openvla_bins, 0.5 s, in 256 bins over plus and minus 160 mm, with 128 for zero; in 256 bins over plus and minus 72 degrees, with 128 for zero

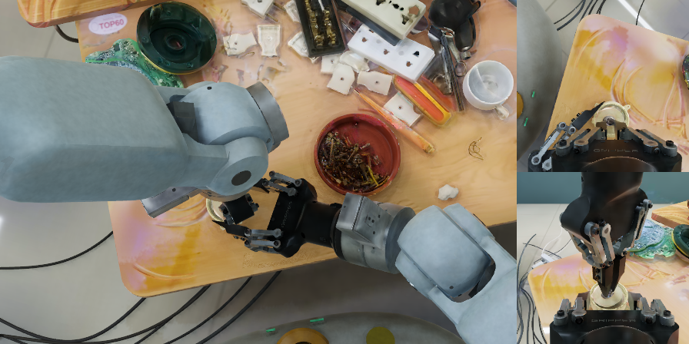R -40 39 1058, -80 -15 58, 33 -92 22, 52. L -37 37 1041, 0 23 97, -47 -86 20, 12. Camera 1061, 0 -23 -97

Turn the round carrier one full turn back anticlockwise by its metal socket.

128 128 128 128 128 128 97 128 127 128 128 115 72 0
